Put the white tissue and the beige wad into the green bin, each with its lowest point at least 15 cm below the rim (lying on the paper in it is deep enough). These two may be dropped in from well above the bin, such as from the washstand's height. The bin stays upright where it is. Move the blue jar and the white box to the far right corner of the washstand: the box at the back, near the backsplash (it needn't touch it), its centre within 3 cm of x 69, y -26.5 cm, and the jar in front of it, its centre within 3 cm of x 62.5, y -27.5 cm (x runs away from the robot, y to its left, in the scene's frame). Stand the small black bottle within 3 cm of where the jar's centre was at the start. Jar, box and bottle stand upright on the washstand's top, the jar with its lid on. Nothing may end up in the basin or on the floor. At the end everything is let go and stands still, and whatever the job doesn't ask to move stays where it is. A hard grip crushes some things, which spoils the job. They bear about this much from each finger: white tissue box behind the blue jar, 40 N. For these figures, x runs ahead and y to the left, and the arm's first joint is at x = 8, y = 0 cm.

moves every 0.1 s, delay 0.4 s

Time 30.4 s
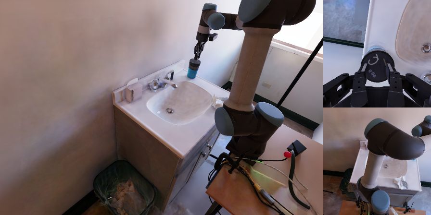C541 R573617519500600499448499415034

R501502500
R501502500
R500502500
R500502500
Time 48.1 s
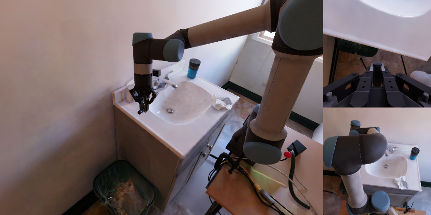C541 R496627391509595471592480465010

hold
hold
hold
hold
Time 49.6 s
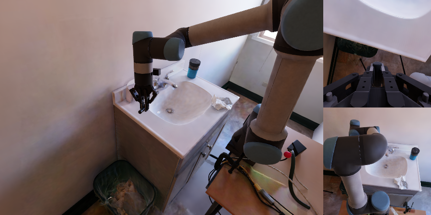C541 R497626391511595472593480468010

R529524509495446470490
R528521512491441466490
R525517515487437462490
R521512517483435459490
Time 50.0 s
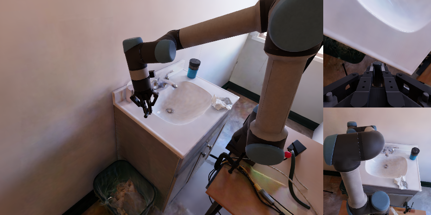C541 R502632392534592480593464496010

R514508519479434456490
R506504520476435453490
R496502521474436451490
R487501520473439449490
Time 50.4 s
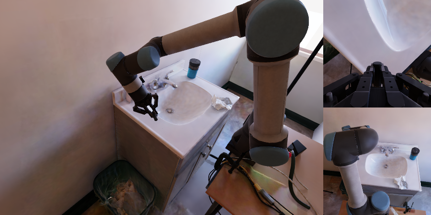C541 R509637395561579496575444536010

R478501518472443448490
R471502515472447447490
R466504511474452449490
R463507508476458451490
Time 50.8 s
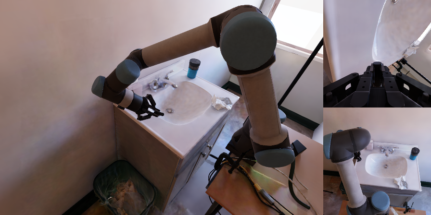C541 R512638399581554524521436574010

R463509505479464455490
R465510502482470461490
R470510501486476468490
R477508499490483476490
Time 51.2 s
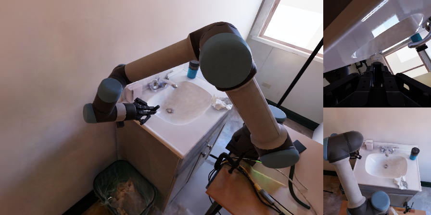C541 R506637403580527553460458582010

R485507499494489484490
R491505499496494491490
R495504499498497495490
R497504499499498497490
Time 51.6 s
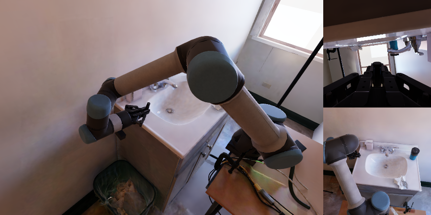C541 R498639404570511570431489571010

R498504499
R499503500
R499502500
hold
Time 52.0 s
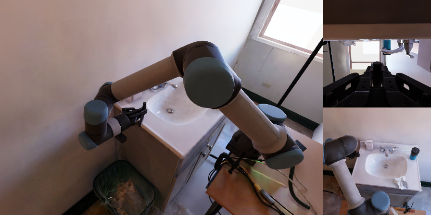C541 R496639404566508575425499566010

hold
hold
hold
hold
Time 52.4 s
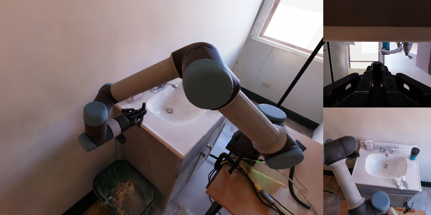C541 R495640404565507575425500566010

R501501500
hold
R501502500
R501503500
R501504500
R501505499501501499490
R501505499
R501505499
R500505500
R500504500
R500504500
R500504500
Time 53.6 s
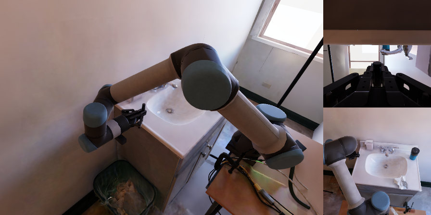C541 R495641404566506575425500566010

R500504500
R500505500
R500505500
R500505500
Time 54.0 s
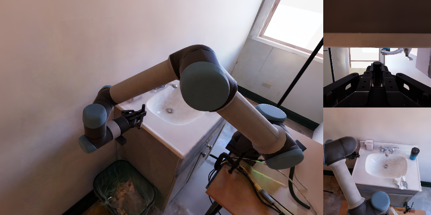C541 R495642404566506575425500566010

R500505500
R500505500
R500505500
R500505500
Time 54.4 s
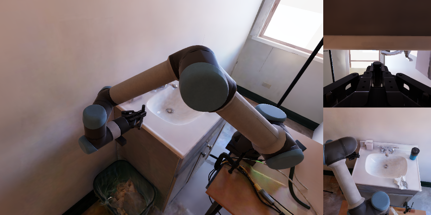C541 R495643404566506575425500566010

R500504500
R500504500
R500504500
R500504500
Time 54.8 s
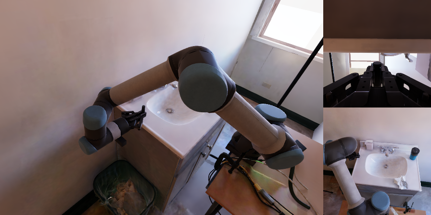C541 R495645404566506575425500566010

R500504500
R500505500
R500505500
R500505500
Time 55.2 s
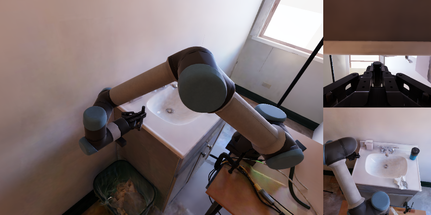C541 R495645404566506575425500566010

R500504500
R500504500
R500504500
R500504500
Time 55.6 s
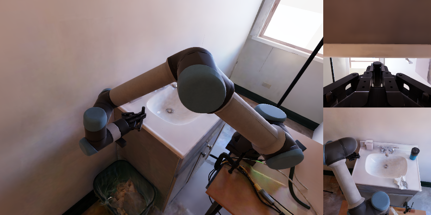C541 R495646404566506575425500566010

R500504500
R500504500
R500504500
R500503500
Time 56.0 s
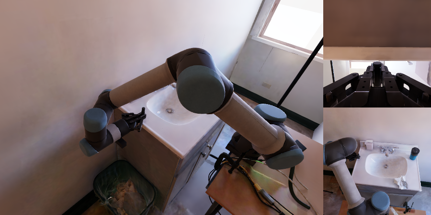C541 R495647404566506575425500566010

R500503500
R500502500
R500502500
R500502500
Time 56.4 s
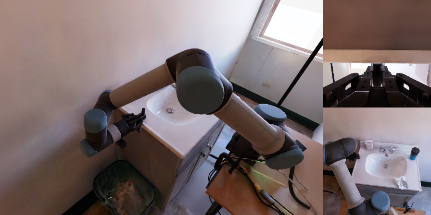C541 R495648404566506575425500566010

hold
hold
hold
hold
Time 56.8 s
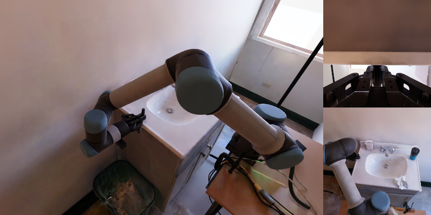C541 R495649404566506575425500566010

hold
R500500500500500500535
R500500500500500500535
R500500500500500500535
R500500500500500500535
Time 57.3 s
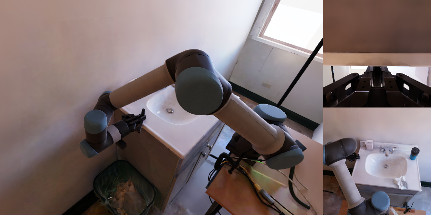C541 R495649404566506575425500566010

R500500500500500500525
R500500500500500500509
hold
hold
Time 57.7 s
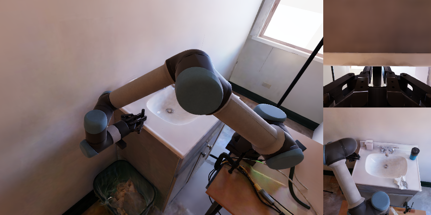C541 R495649404566506575425500566036

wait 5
R498494498
R496487496
R494478493
R492470490
R490455488
R489441487
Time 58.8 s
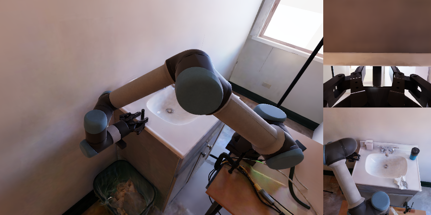C541 R495649404566506575425500566045

R490430489
R491423491
R494419494500500501523
R496416495500500501523
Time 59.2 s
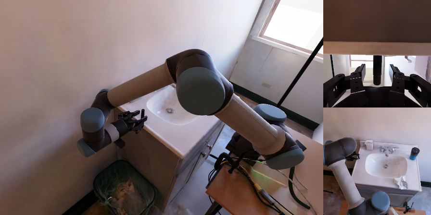C541 R493644402566505575425501566045

R498434497500500501523
R499452498500499501522
R500469499501499502509
R500481499
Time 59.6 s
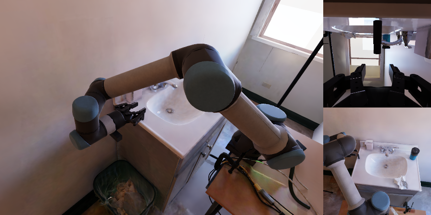C541 R491628400566505575425501566045

R500487499
R500490499
R500492499
R500494500
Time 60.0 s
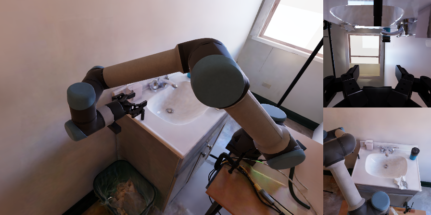C541 R491617399566505575425501566067

R500497500
hold
hold
hold
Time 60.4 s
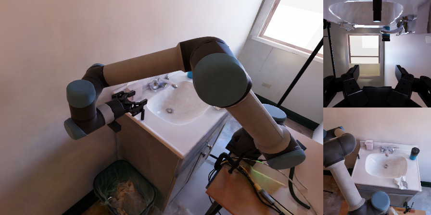C541 R491615399566505575425500566067

R500502500
R500502500
R500502500
R500502500
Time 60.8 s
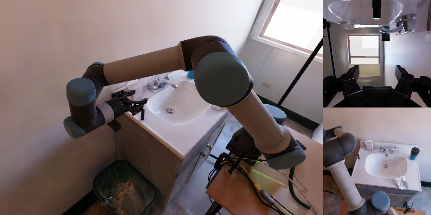C541 R491614399566505575425499566067

R500502500
R500502500
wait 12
R500501501500501502500
R499504503503501507500
R498509506507502516500
R496515510512502526500
R494519513517504536500
R492521517522505545500
R490522519525507553500
R488521522528509558500
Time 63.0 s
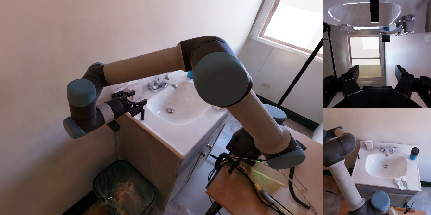C541 R490616399566507575425494566067

R486519523529511561500
R485516524529513562500
R485513523528514560500
R485509522526514557500
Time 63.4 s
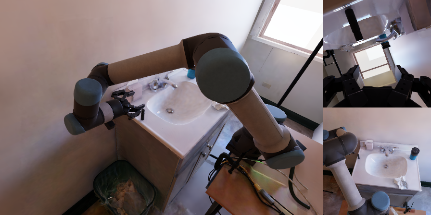C541 R488622403565517574436459565067

R487506520523513551500
R489502517519512542500
R492499513514509532500
R495496509509506521500
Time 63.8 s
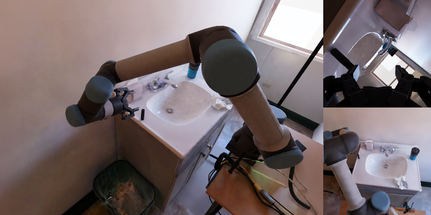C541 R485628408560531574472421555067

R498494506506504513500
R499494504503502507500
R500493502502501504500
R501493502
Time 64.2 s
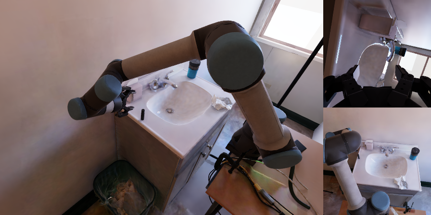C541 R482631412554540574508410542067

R501493501
R501493501
R501495501
R500497501
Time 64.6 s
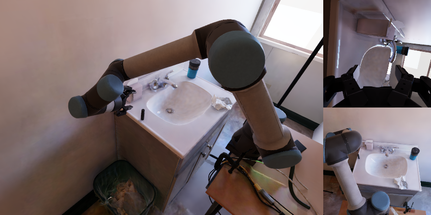C541 R481631413553541574516409539067

hold
hold
hold
hold
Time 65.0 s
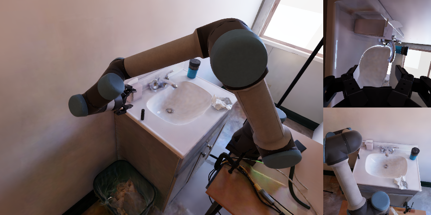C541 R482629413552541575517409538067

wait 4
R499502500501501502500
R497503503504503509500
R494504508509507520500
R491504513514511533500
R488502519519516545500
R486498524523520556500
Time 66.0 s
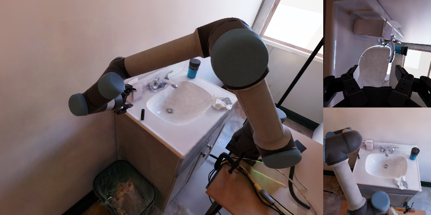C541 R481629413552541575518409538067

R485494527525524564500
R485490529526527568500
R487486529526528570500
R489483528524528567500
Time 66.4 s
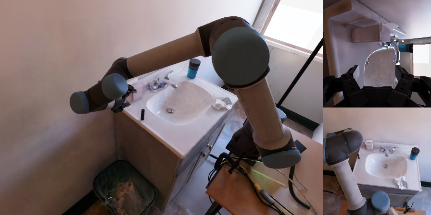C541 R479631417547547575547415524067

R492481526521526562500
R495482522517522553500
R497484517512517540500
R499488511508511526500
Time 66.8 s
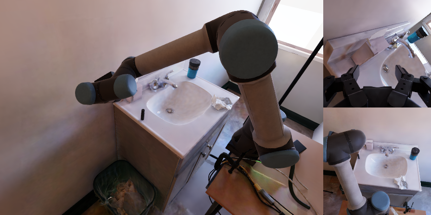C541 R475630423537553577584446497067

R500491506505506515500
R501494503503503508500
R501495502501501504500
R502496501
